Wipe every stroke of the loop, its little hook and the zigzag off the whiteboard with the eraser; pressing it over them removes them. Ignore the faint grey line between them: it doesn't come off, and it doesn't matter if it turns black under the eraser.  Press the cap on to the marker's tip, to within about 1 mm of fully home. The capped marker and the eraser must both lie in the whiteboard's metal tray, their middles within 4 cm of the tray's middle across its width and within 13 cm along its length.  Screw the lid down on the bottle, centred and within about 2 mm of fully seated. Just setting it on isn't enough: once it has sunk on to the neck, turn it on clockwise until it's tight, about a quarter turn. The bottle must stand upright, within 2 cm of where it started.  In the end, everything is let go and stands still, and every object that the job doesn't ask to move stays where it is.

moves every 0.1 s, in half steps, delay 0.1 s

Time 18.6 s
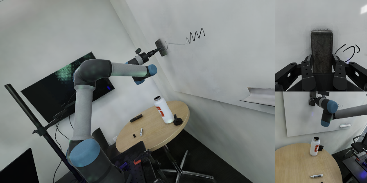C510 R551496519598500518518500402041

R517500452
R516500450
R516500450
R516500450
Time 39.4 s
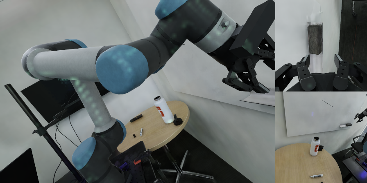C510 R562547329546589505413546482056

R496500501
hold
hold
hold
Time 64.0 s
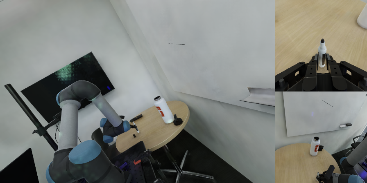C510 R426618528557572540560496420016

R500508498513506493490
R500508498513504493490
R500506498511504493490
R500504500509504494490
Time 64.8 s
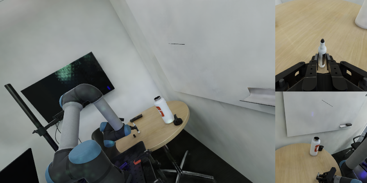C510 R426620527562566543557499418016

hold
hold
hold
R500502498
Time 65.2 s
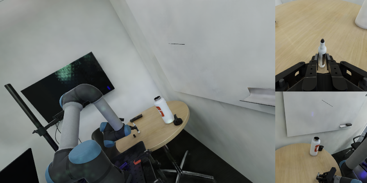C510 R426620527562565543557500418016

R500504498
R500506498
R500506498
R500508500
R500508500
R500506500
R500506500
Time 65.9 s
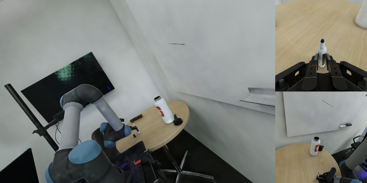C510 R426621527562565543557500418016

R500506500
R500500500
hold
hold
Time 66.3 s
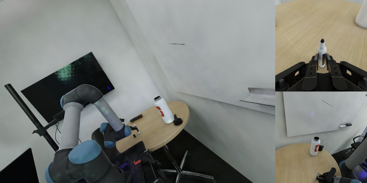C510 R426621527562565543557500418016

hold
R500500500500500500528
R500500500500500500528
R500500500500500500528
R500500500500500500528
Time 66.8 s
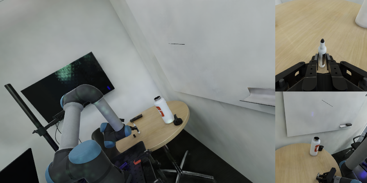C510 R426621527562565543557500418020

R500500500500500500520
R500500500500500500505
hold
hold
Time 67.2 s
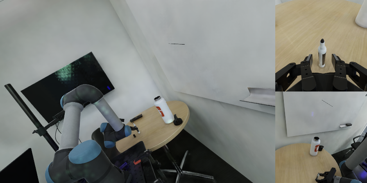C510 R426621527562565543557500418044

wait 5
R490500492
R480500486
R472500480
R470500479
R470498479
R470498481
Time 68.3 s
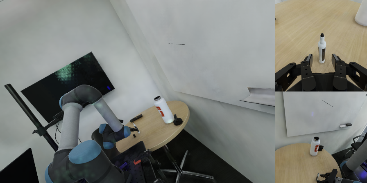C510 R423622525562565543557500418044

R475498482
R477498483
R480500485
R480500486
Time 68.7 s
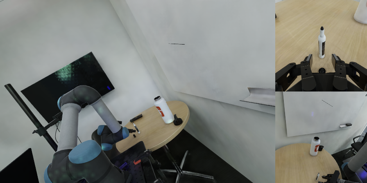C510 R420622523562565543557500418044

R482500488
R483500490
R485500489
R487500491
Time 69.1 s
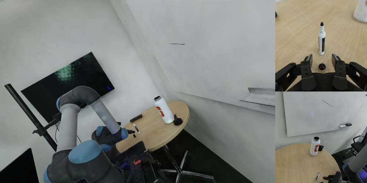C510 R418622522562565543557500418044

R487502491
R490502492
R490502492
R492502492
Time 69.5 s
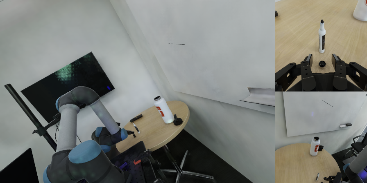C510 R416622521562565543557500418044

R492502492
R492502492
R492502494
R494502493
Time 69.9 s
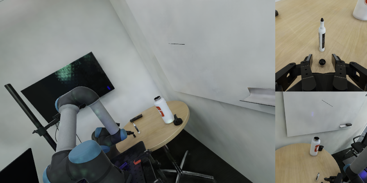C510 R415622520562565543557500418044

R494502493
R494504493
R494504493
R494504493
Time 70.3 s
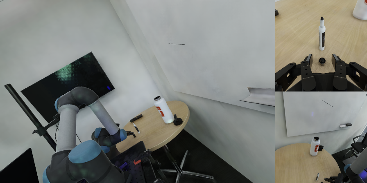C510 R414622519562565543557500418044

R492504494
R494504493
R495504495
R497502495
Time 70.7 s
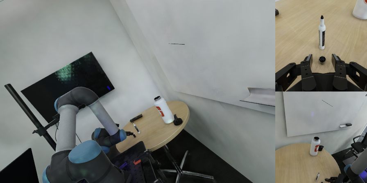C510 R413623519562565543557500418044

R499502496
R499502496
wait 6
R505512503
R508522506
R513532509501500498500
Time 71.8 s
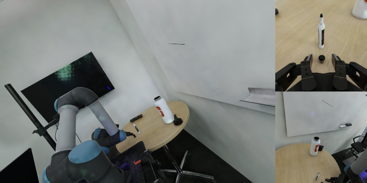C510 R413623518562565543557500418044

R515536511
R515534511
R515530511
R513524509
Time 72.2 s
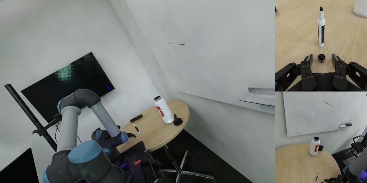C510 R414627519563565543557500418044

R511518510
R508510508
R506506507
R505502505
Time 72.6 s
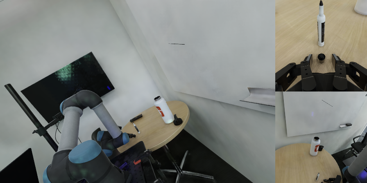C510 R415630520563564543557500418044

R503500505
R503500503500502500460
R503498503500502500460
R503500503500502500460
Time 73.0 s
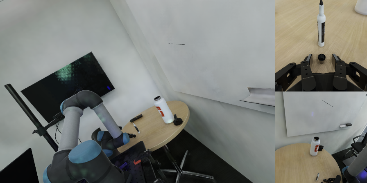C510 R416630520563564543557500418044

hold
R500498502500500500469
R500498500500500500484
R500498498500500500484
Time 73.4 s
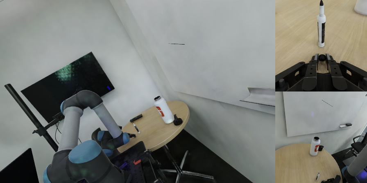C510 R416630520563564543556500417016

R500498498500500500484
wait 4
R505460503
R510420508
R516382513
R520358514
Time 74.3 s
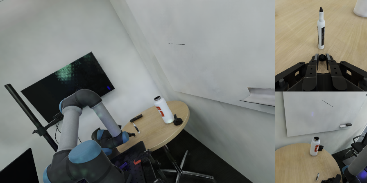C510 R416626520563564543556500417016

R525356516
R527360518
R530388519
R530414521
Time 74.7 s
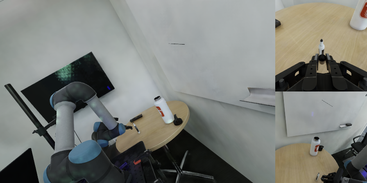C510 R419609523563564543556500417016

R533436523
R535450524
R535458526
R536460528
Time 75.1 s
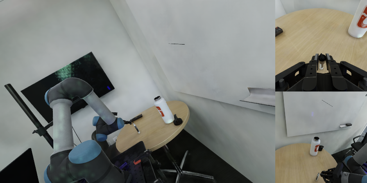C510 R423600525563564543556500417016

R528472522
R518480516
R511488512
R506494507
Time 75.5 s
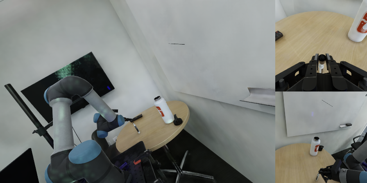C510 R426597527563564543556499417016

R503496505
R501498506
R501498504
hold
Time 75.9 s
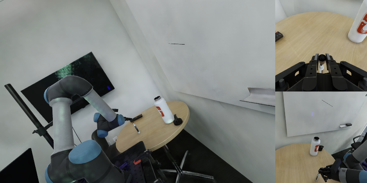C510 R427596528563564543556500417016

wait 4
R500502500
R500504500
R500506500
R500508500
R500510500
R500512500
R500512500
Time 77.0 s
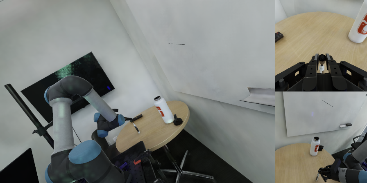C510 R427596528563564543556500417016

R500512500
R500512500
R500512500
R500512500
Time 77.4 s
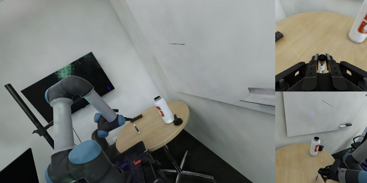C510 R427597528563564543556500417016

R498512500
R498512500
R500512500
R500512500
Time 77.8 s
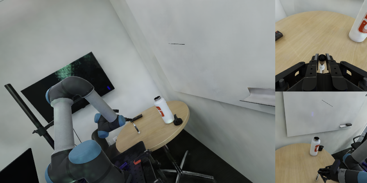C510 R427598528563564543556500417016

R500512500
R500512500
R500512500
R500512498
